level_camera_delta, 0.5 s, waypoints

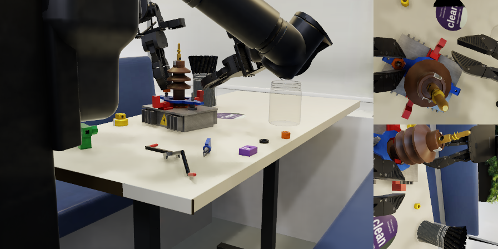R 69 168 1428, -58 46 67, 75 -2 66, 26. L -68 174 1446, 25 96 -9, -36 1 -93, 24. Camera 297, 0 21 98, 100 0 0

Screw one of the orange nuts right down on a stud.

R500500500500500500501 L500501500500554500487
